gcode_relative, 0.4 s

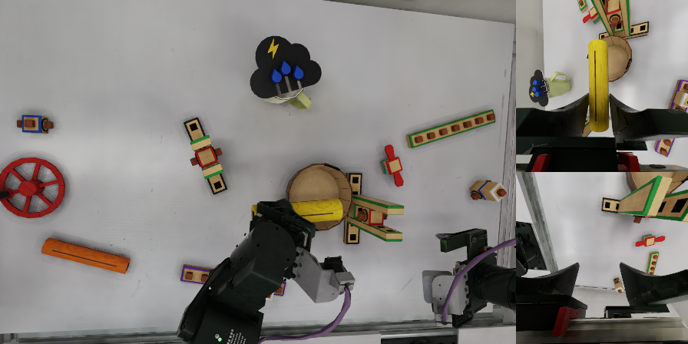R 267 -234 164, -6 31 -95, 99 14 -1, 86. L 347 62 151, 29 -72 -63, -92 -3 -39, 38. Camera 449 208 702, -5 -17 -98, 4 -99 16

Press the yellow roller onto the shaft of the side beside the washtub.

T1 G91 G1 X36.3 Y17.8 Z-1.7 A16.6 B1.8 C-2.2 S86.3
T2 G91 G1 X-5.9 Y0.3 Z-23.2 A-0.1 B-0.6 C-0.6 S25.6
